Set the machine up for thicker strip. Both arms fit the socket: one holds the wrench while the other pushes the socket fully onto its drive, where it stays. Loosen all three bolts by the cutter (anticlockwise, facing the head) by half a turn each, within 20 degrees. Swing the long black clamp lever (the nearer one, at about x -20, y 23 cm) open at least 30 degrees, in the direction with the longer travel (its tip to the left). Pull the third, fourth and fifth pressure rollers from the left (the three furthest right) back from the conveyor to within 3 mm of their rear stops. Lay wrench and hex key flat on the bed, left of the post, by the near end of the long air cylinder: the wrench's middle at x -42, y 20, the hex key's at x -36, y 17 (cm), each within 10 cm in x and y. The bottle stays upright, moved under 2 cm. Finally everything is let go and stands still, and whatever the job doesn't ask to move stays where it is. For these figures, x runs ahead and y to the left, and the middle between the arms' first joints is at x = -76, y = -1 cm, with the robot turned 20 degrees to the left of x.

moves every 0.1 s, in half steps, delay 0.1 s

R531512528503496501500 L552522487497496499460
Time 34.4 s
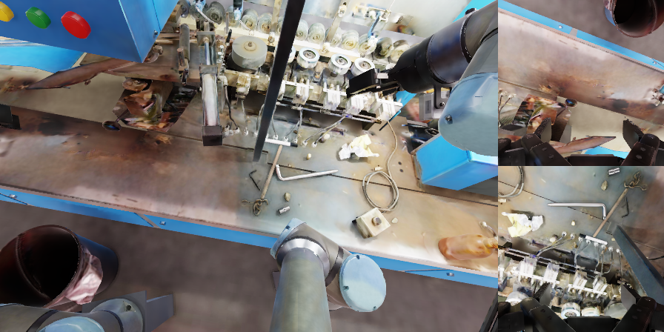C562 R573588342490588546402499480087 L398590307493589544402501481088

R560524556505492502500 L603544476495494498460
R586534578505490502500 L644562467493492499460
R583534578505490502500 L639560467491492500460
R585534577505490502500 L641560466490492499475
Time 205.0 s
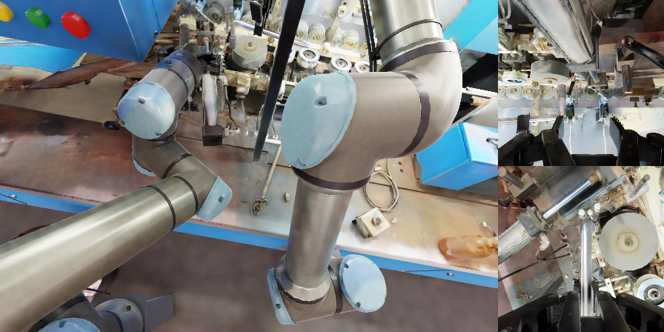C562 R517598404496599488545512589015 L479597379514532594401500515060

R564438479500492500490 L500496359491502500500
R585448472499492498490 L499496360491500500500
R615464460500490500490 L488496361489498501500
R630480454500492500490 L475496363485494501500
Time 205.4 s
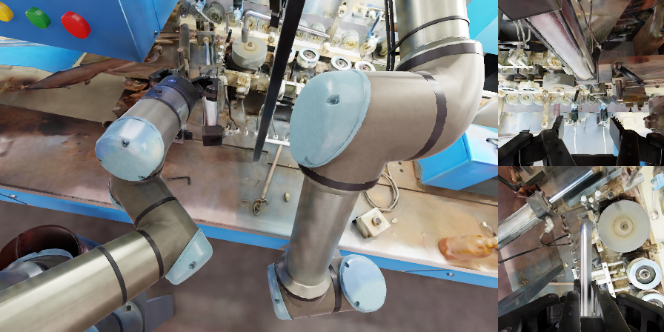C562 R529589401497599488540512591015 L479596355514537592401500515060

R638490443 L452496369478490501500
R633490439502502499490 L440498373473486501500
R606494410499528498490 L430498381471484502500
R559498433499526498490 L456496424480488502500
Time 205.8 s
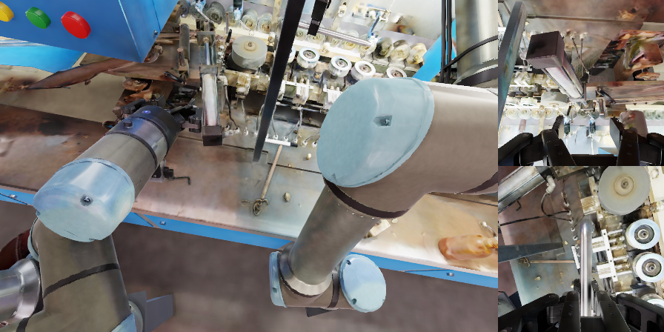C562 R553587390497599488540512591015 L470596332507550587400500508060

R541500416500542500490 L455494426481488499500
R523500455501522502490 L472498454488492500500
R533502414500546500490 L442494431481490499500
R525502404500554500490 L422496433478488501500
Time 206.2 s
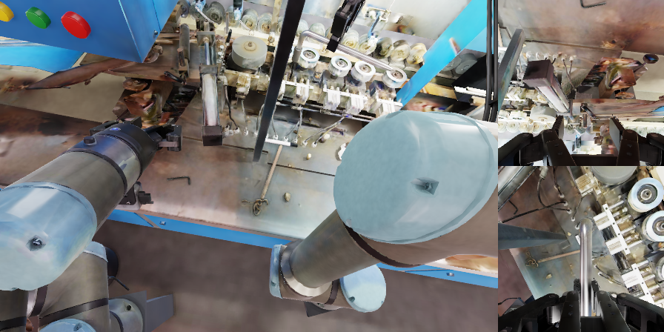C562 R561586377494599489558512580015 L462596319501559581400500501060

R539506363499578498490 L383488432474486498500
R538502365500576500490 L373490455477488496500
R527506374500576500490 L362490473480490497500
R515506380500576500490 L362490477480490497500
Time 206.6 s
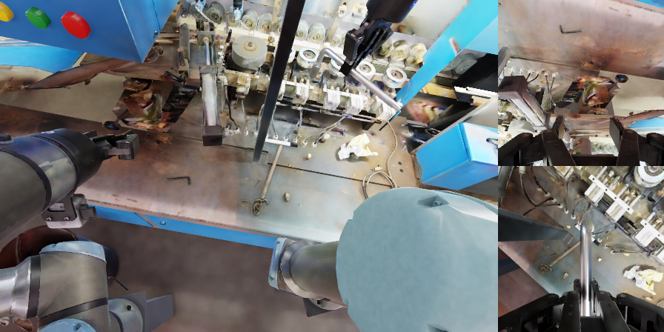C562 R567587355491599492587512548015 L442595309496570571400500494060

R491512396500576500490 L361488478478490498500
R478512405500576500490 L361488480478490498500
R460516415500574500490 L362490477480490497500
R455516417500576500490 L363490479480490497500
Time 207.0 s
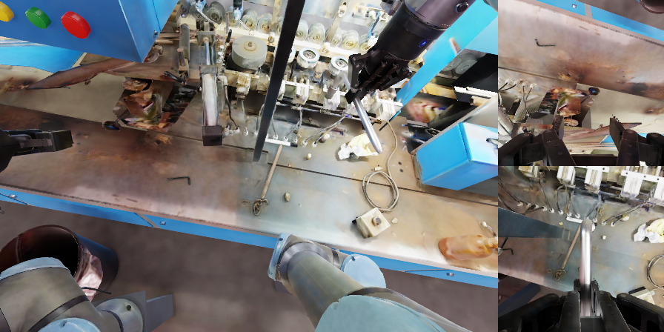C562 R565589336488599498599512503015 L417593305493579560401501487060

R452518419500576500490 L362490477480490497500
R452516419500576500490 L361490480478490498500
R452516419500574500490 L411494487488494500500
R450518420500576500490 L461496496
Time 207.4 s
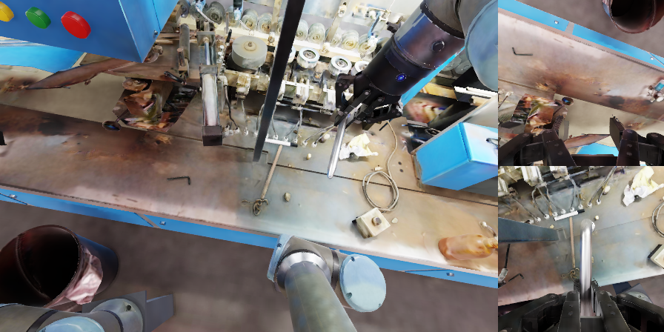C562 R557592321488599503589512456015 L393591301490586549402500481060

R436528421500576500490
R426536422500576500490
R403554435500562500490
R389566451500550500490
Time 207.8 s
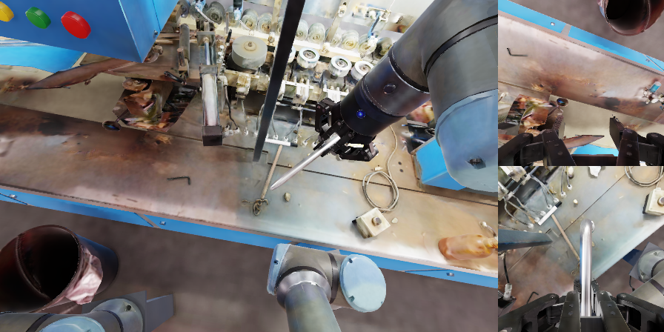C562 R545597306491599509559512420015 L390591300490587549402500481060

R377576462500540500490
R378578464500540500490
R379578466500540500490
R379578466498538501490
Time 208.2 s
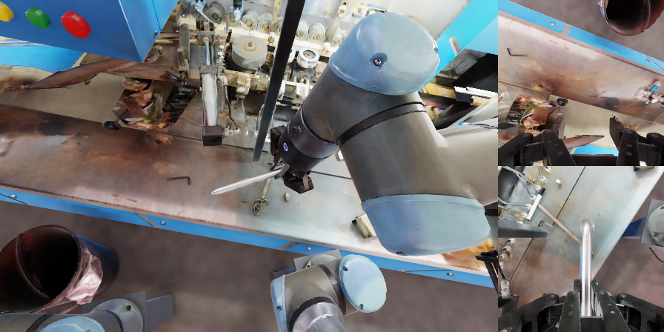C562 R523610299494599511535513407015 L390591300490587549402500481060

R379582475503536501490
R380586481507534501490
R395598512525528500490
R405604536537522500490
